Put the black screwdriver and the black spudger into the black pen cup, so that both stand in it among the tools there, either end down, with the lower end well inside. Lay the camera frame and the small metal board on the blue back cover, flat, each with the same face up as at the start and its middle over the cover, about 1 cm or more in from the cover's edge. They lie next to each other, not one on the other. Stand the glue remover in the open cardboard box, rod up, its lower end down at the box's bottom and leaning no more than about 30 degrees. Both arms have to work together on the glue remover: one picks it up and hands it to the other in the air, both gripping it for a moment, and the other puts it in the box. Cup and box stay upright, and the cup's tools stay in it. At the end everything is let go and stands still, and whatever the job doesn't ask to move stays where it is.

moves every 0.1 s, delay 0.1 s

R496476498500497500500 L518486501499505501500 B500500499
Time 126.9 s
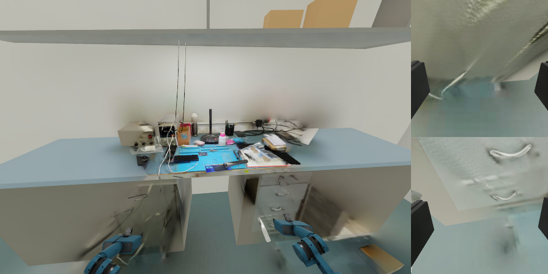C523 R611690386504566575600500495073e616651255 L401703372500567574600500500073e395655242 E500524

R491456492499495501500 L538471502498510501500
R490448493500495501500e531491511 L544465505498511501500
R490449494500495500500e536487516 L544465504498511502500
R492449493500494499500 L544465504498511501500
R491448494500495500500 L544465504499511501500
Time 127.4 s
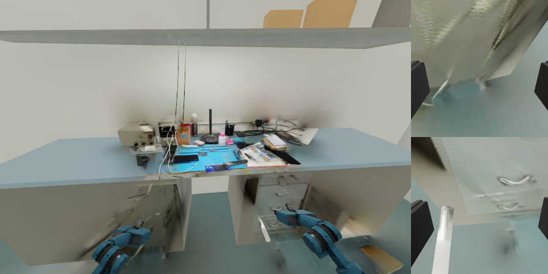C523 R606665383496566575600500505073e626647260 L420689374510571570598503482073e394655250 E500524

R490447494500495501500e528480529 L544465504499511502500
R490447495500495501500e534475532 L544465503498512501500
R494447495500494499500 L544463501498512501500
R492446495500494500500 L542463499498511502500
R491445495500495500500e517469538 L543463496499511501500
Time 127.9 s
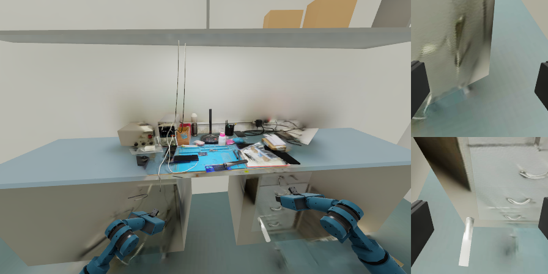C523 R600632379487566574598500517073e638635278 L445669374523575562591506459073e399651268 E500524

R490446495500495500500e518465539 L543462494499511501500
R492446495500495500500 L542462490498511501500
R491445496500495501500 L542460489498512501500
R490444496501494501500 L538464487498512502500
R490445496501494500500e500459537 L535466486499511502500
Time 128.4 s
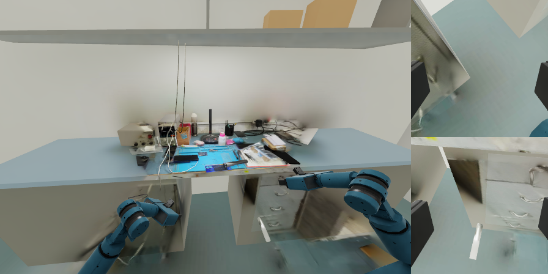C523 R596605377480565573596499527073e642618296 L464652370532578554581506442073e408645284 E500524

R490445496500495500500e497456536 L534466484499511501500e510480532
R490444495500495501500 L533466483498512501500e508477534
R492455497500496501500 L526472486499510502500
R493467497500497500500 L521478488499507501500
R494471497500497500500 L519481487499506501500
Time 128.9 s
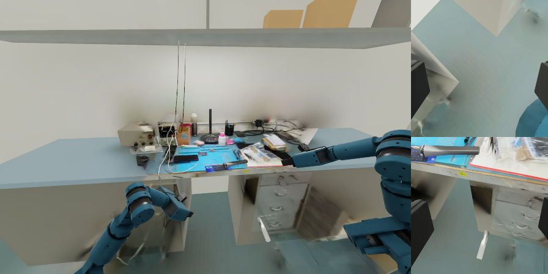C523 R591578374473565571593499536073e640598313 L480636362540580544568506427073e415635299 E500524

R494474498503497502500 L518480487499506501500e503483520
R493488499503498503500 L510488492500504500500e493487516
R495500499e478505505 L502496498
R499503499e486503503 L500500498
R496503499 L500500498
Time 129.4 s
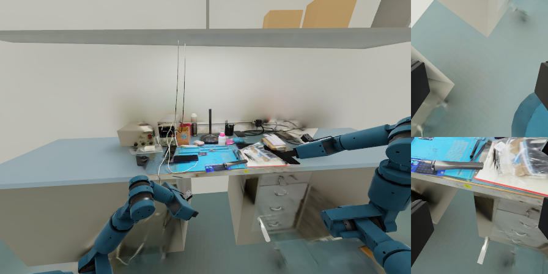C523 R589568374470561573592499539073e626595320 L486630358542581541563506423073e417630304 E500524

R499503499 L500500498
R499503499 L500500498
R500503500
hold
hold
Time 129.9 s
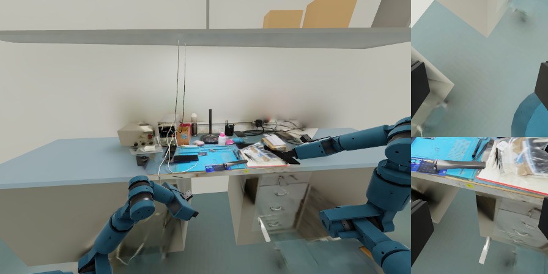C523 R589569373470562573592499539073e626595320 L486630358542581541563506423073e417629305 E500524

R496488499500498501500 L507492493499502501500
R497486499498498500500 L507492493
R497481498496498498500e496472501 L509489492499504501500e494477495
R497481498493498496500e499463500 L507492493499503501500e487475490
R498475498492499496500e494459501 L509487493500503501500e494472487
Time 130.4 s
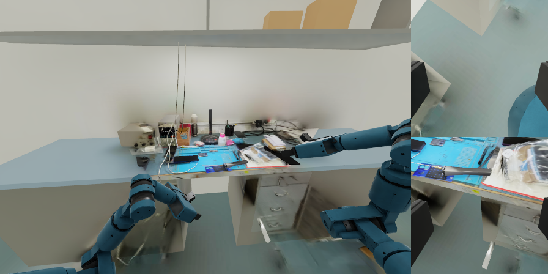C523 R588566373466559573591500542073e627594320 L490628354543582538560506420073e419626306 E500524

R495468497496497498500e496459501 L515483487499506501500e501470488
R498476498494498497500e501462500 L510487492499504501500e498475487
R498475498493499496500e495462501 L509487492499503501500e499475487
R495469497497498498500e496463501 L515482486499506501500e504471489
R497477498495498497500e502465500 L509488491499504501500e500477488
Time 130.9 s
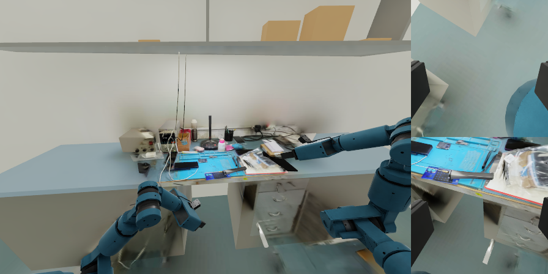C524 R586572374465561571590500544073e626599321 L495638351544584533553506415073e418633307 E500524

R497476498495498497500e497466501 L510487491499503501500e501477489
R495470497499497499500e499466500 L515482486499506501500e505473492
R498478498497499498500e504469499 L510487492499504500500e501479490
R497477498496499498500e498470500 L510487492499503501500e502478491
R495471498500497500500e499470500 L515482485499506501500
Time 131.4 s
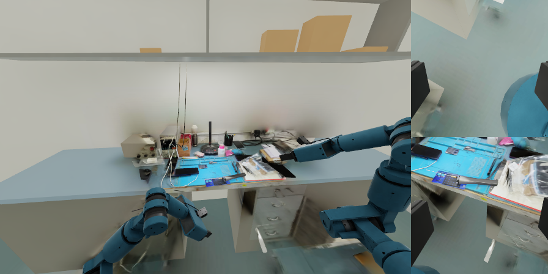C524 R582573373463563568588500548073e623598322 L499644347545585528546504411073e418634305 E500524

R497480499498498498500e505473499 L510487491499504500500
R497478498497498498500 L509488492499504501500
R496472497501497501500 L515482486499506502500
R497480498499498500500 L510487491500503501500
R497480499 L510487491499504500500
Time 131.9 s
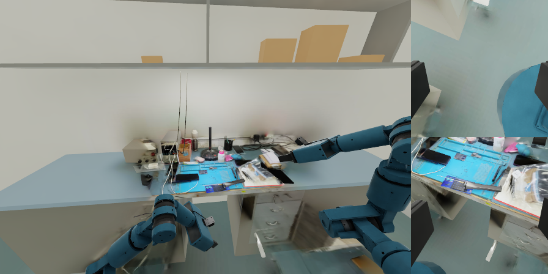C524 R582574371461563567586500550073e624599320 L508649340547586522537504407073e422636304 E500524

R495473498501498501500e503476499 L515483486498506501500
R497481498500498499500e509478498 L509487492500503501500e509483492
R498480498499498498500 L509487492500504501500e510484491
R496474498501497501500 L516483486498506501500
R496480499499498500500 L511487491499503500500
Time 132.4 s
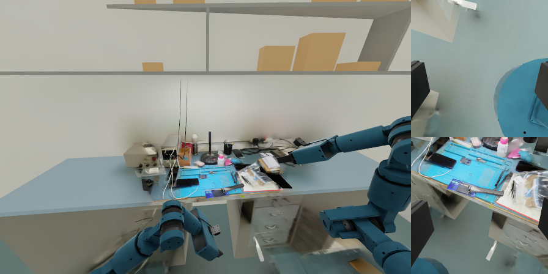C524 R578572371458564564583500555073e623597322 L511652334546587517530503405073e425636299 E500524

R497480498499498499500 L510486491500504500500
R496473497502497501500e503477499 L514482486499506501500
R498481499500499500500 L510487492499504501500
R498480499498499499500 L510487491499504501500
R495473498501497501500e500476500 L515482486499506501500e513476493
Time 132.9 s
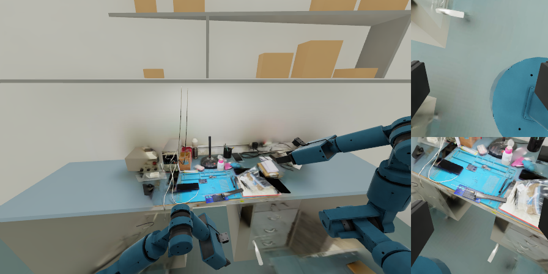C524 R576572365455563563582500558073e623597317 L518656325547588512522502402073e428636294 E500524

R497480498499498499500 L510487492500504501500e509481491
R497480498498498498500 L510487491499503501500
R495473498502497501500e500476500 L515482486498505501500
R497480498500498500500 L510487492499504500500
R500493499 L502496498
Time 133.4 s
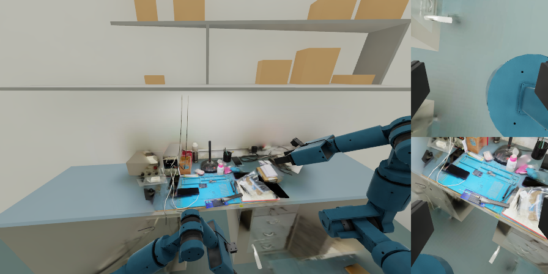C524 R574575369451563561578500563073e624601323 L525663324546589507515500401073e434640295 E500524

R500498501e505495499
Re505498499
hold
hold
B505499500
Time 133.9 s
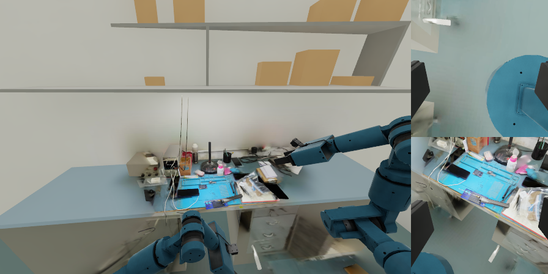C523 R573574365452564561579500562073e624599318 L524662320546588506513500401073e432638292 E500524

B509497501
B514495502
B517494502
B518493502
B518493502
B518493503
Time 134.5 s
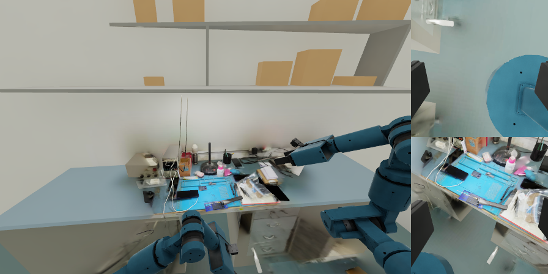C524 R575576370452564561578500562073e626601323 L527664324546588506514500401073e435640296 E500524

B518494503
B518494502
B518494502
B518493502
B519493503
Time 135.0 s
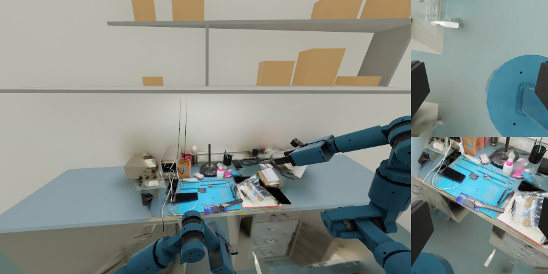C524 R576573366452564561578500562073e627597319 L528661320546588506513500401073e436637292 E500524

B519493503
B519493503
B518493502
B518493502
B518493502
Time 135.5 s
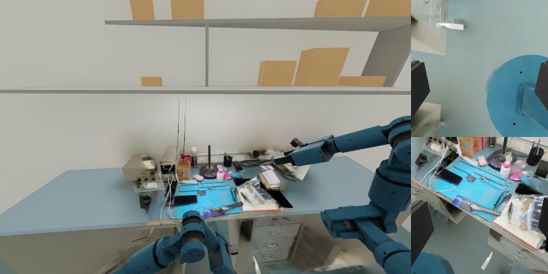C524 R575574371452564560578500563073e626599325 L527662325546588506514500401073e435638297 E500524

B518494503
B518494503
B518494503
B518493502
B518493502
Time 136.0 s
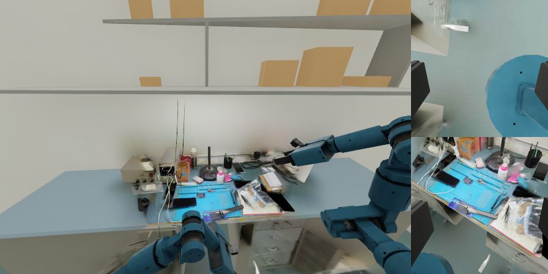C524 R574575370452564561578500562073e624599323 L525662325546588506513500401073e433638297 E500524

B518493502
B518493503
B518493503
B519493502
B519493502
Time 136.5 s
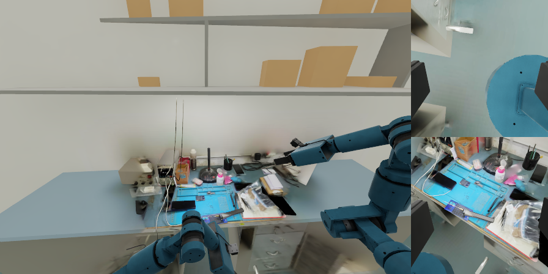C525 R575575370453564561579500561073e625599322 L526663324546588506512500401073e434639297 E500524

B519494502
B518494503
B518494503
B518493502
B518493502
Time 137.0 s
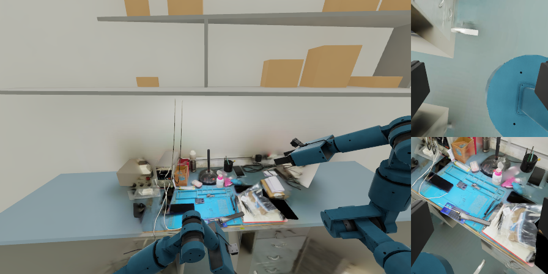C524 R575576371452564560578500563073e626600324 L527663325546588506514500401073e435639296 E500524

B518493502
B518493503
B518493503
B518493503
B518493502
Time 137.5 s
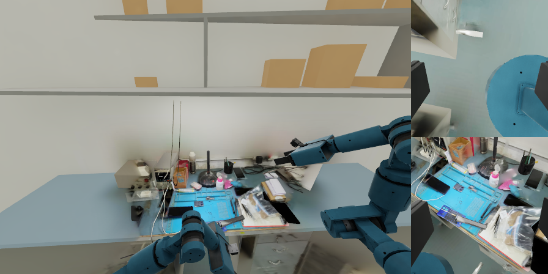C524 R573575371452564561578500562073e623599324 L524663325546588506513500401073e432639298 E500524

B518493502
B518493502
B519494502
B519494503
B519494503
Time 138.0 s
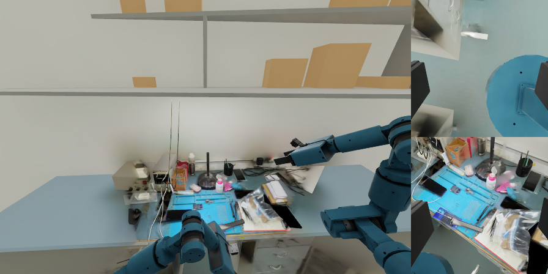C524 R575576368452564561579500562073e625600321 L526664323546588506513500401073e434640295 E500524

B518493503
B518493502
B518493502
B518493502
B518493503
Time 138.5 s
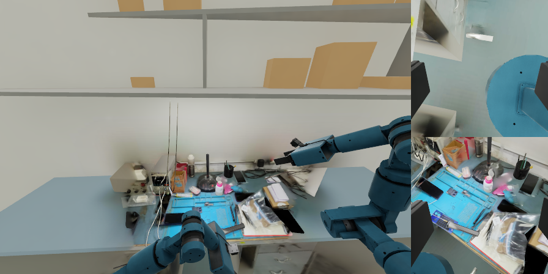C524 R572580368452564560578500562073e623604322 L524668323546588506514500401073e432643294 E500524

B518493503
B518493503
B518493502
B518494502
B518494502
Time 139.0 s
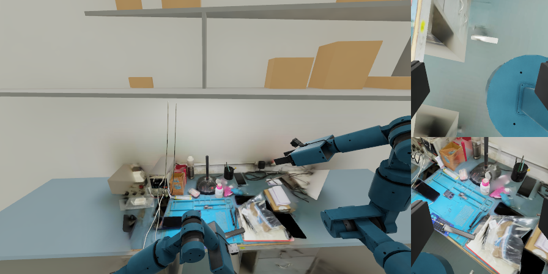C524 R574576369452564561578500562073e625600322 L525664323546588506513500401073e433640295 E500524

B518494503
B518493503
B518493503
B519493502
B519493502
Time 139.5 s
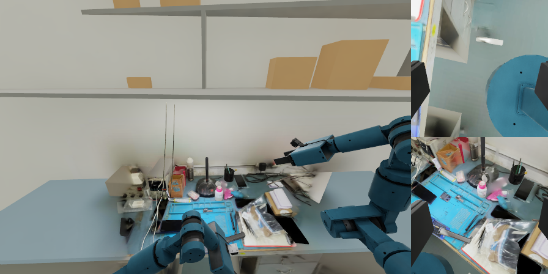C524 R574577369452564561579500562073e625601322 L526665324546588506513500401073e433641297 E500524

B519493502
B518493503
B518493503
B518493503
B518493502
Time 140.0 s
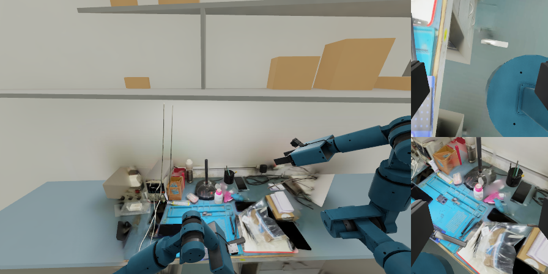C523 R574575370453564561579500561073e624599322 L525663325546588505512500401073e432639299 E500524

B518493502
B518493502
B518494503
B518494503
B518494502
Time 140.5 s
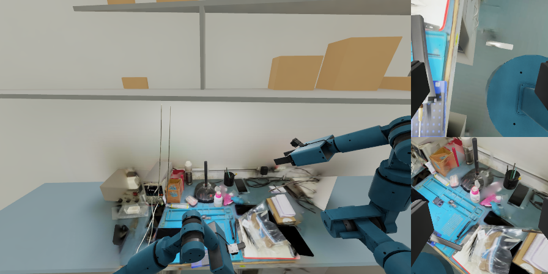C524 R579576366452564561578500562073e630600319 L531664321546588506513500401073e439640293 E500524

B518493502
B518493502
B518493503
B518493503
B518493502
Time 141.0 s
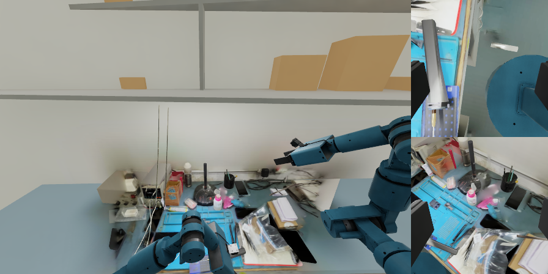C524 R574577369452564560578500563073e625602323 L526665323546588506514500401073e434641295 E500524

B519493502
B519493502
B519493503
B518493503
B518493502
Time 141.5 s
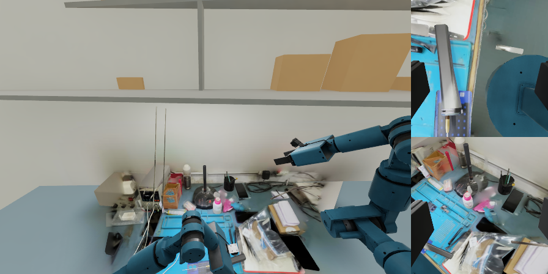C524 R576574371453564561579500562073e626599323 L527662325546588506513500401073e435638298 E500524

B518493502
B518493503
B518494503
B518494503
B518494502
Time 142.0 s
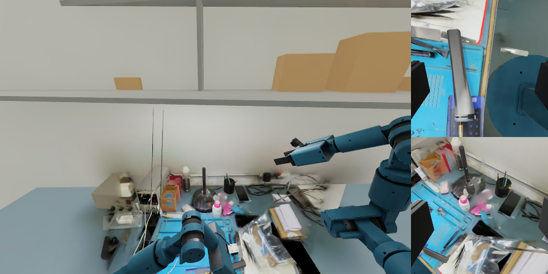C524 R572571369451564560578500563073e624596323 L524659323546588507515500401073e433635294 E500524

B518493502
B518493502
B514494502
B509496501
B505498501
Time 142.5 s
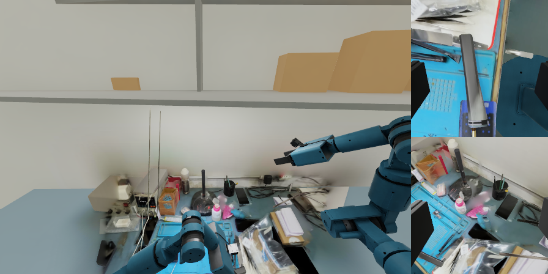C524 R575576369452564561578500562073e626600321 L527664323546588506513500401073e434640295 E500526

hold
hold
E500618
E500618
E500572
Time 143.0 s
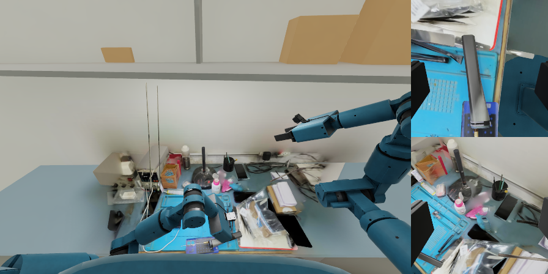C533 R573575365452564561578500562073e624599318 L524663319546588506514500401073e432638291 E500536

E500518
hold
hold
L505512505500496500500e502504492
L512543512500490499500e505515474
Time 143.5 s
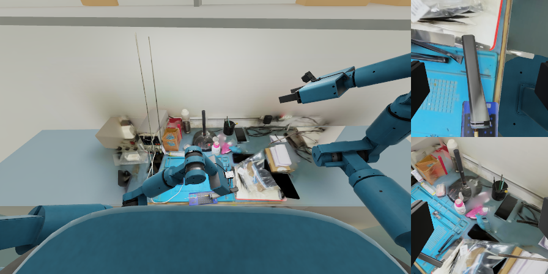C548 R575574363452564561578500562073e626598316 L527664318546589507516500401073e435639286 E500548

L513567512500487500500e506522460
L508557505500491501500e506516467
L502526498499497501500e502507485
L500505498
hold
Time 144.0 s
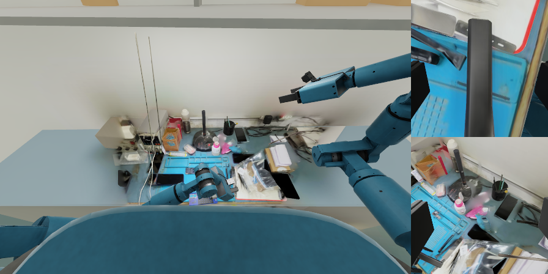C548 R575574363452564561578500562073e626598316 L531685321545589513528500404073e437645275 E500548

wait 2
L500505502500500499492
L501511503500500499492
L501508501500500500483
L501508500500500500483
L501512501500500500487
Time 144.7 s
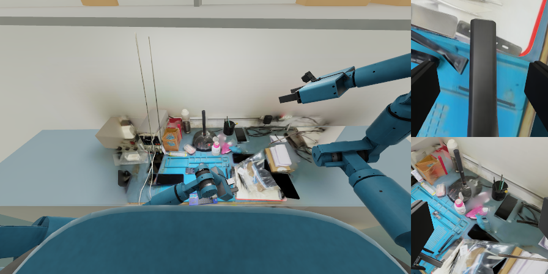C548 R575574363452564561578500562073e626598316 L532688322546588513528500404056e436645275 E500548

L500509500500500501492
L499509500e503502493
L500511500e502503491
L500508499
L500503500500500500492
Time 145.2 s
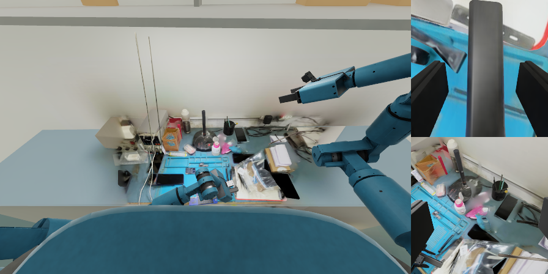C548 R575574363452564561578500562073e626598316 L532694322545588513528500404046e436646273 E500548

L500501500500500500492
L500500500500500500483
L500499500500500500483
L500499500500500500483
L500500500500500500483
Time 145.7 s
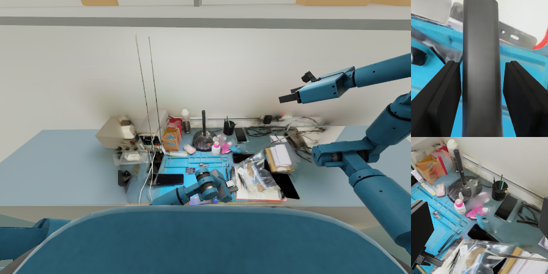C548 R575574363452564561578500562073e626598316 L532695322545588513528500404028e436646272 E500548

L500500500500500500492
L500499500500500500492
L500477500500500500492
L501454500
L502470501
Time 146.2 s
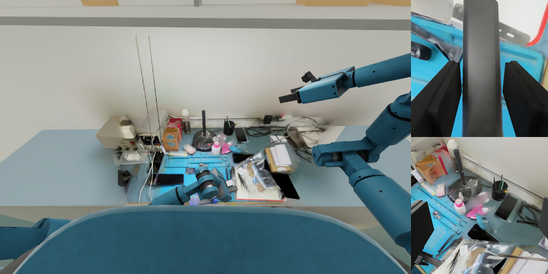C548 R575574363452564561578500562073e626598316 L531689322544589513528500404028e437646273 E500548

L501492501
hold
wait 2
L499495506505506503490
L497490513510512506490
L496487517511513507490
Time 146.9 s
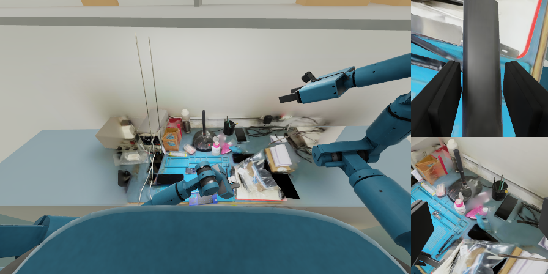C548 R575574363452564561578500562073e626598316 L532681324543589516519508402028e439643278 E500548

L496487517511513507490
L497486516511513506490
L497487516511513507490e503491511
L496487516511513507490e505492507
L497487515511513506490
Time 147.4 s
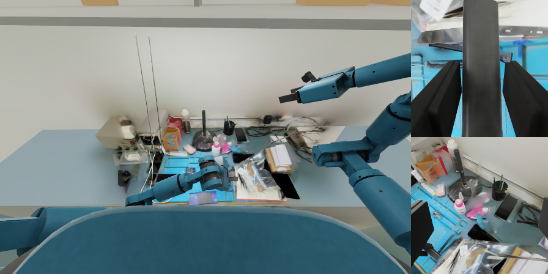C548 R575574363452564561578500562073e626598316 L530676332536590524494528404028e439638287 E500548

L497487516511513507490
L496487516511513507490
L496486517512513507490e503496503
L497487516511513507490e504497500
L498487515510513506490
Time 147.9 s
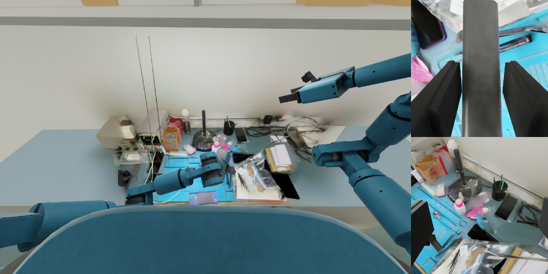C548 R575574363452564561578500562073e626598316 L528669341532588535466545418028e439634292 E500548

L497488515511513507490
L496487516512513507490e501499500
L497487515511513507490
L497488515510513507490
L496487516511513507490
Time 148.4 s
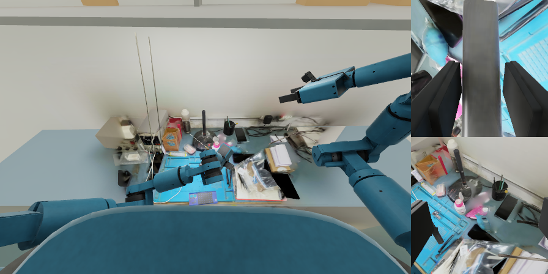C548 R575574363452564561578500562073e626598316 L526662350531583546438554443028e438632294 E500548

L496487516511513506490e496501500
L497487515511513506490
L497487515511513507490
L496487516511513507490
L496487516511513507490e494501502
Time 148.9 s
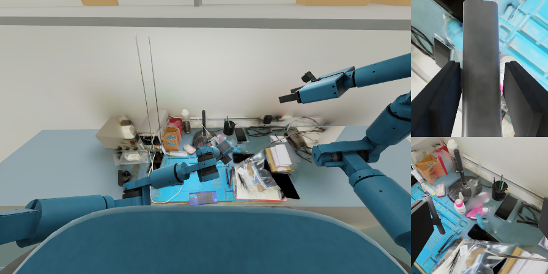C548 R575574363452564561578500562073e626598316 L525656358534577554420554474028e434631297 E500548

L496488516511513507490e494501501
L497488515510513506490
L496488515511513507490
L495487516512513507490e492500502
L496487516511513507490e494503498
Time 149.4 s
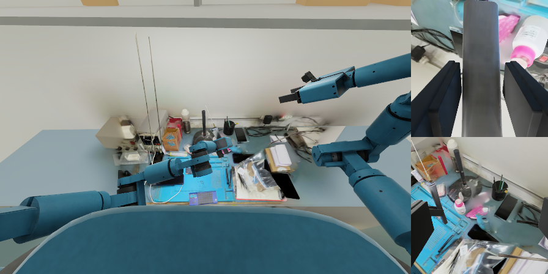C548 R575574363452564561578500562073e626598316 L523650366539569560411546505028e429630301 E500548

L497488515510512507490
L496487516511512507490
L495487516511513507490e488499504
L495487516511513507490e491502500
L496488515510512506490
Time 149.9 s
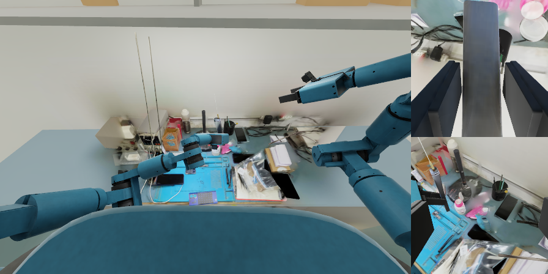C548 R575574363452564561578500562073e626598316 L522642375547561563412528539028e422629304 E500548

L496488515511513507490
L495487516511513507490e487496505
L495488516511513507490e491499501
L497487515511513506490
L496488516511513507490
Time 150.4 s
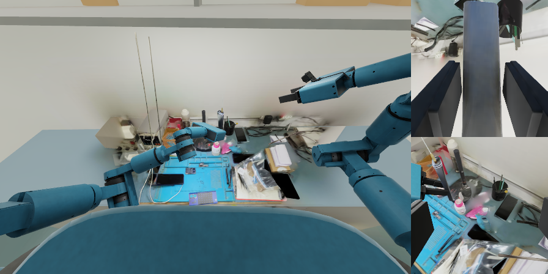C548 R575574363452564561578500562073e626598316 L520636383556555562422509562028e416627307 E500548

L497493509506507504490e495496503
L498497503e505505495
hold
hold
R498500501e497500500
